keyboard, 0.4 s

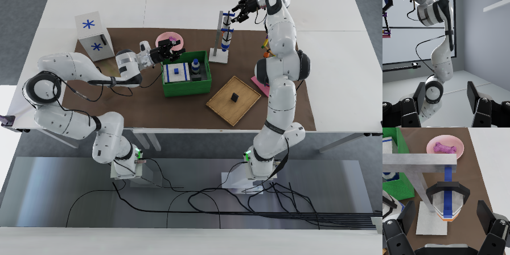R 248 904 1046, -76 65 9, 12 1 99, 84. L -41 821 745, 92 -38 9, -37 -93 -4, 61. Camera 1193, 1 93 36, 100 -1 0

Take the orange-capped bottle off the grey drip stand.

R> a10 f9 w1 L> x1
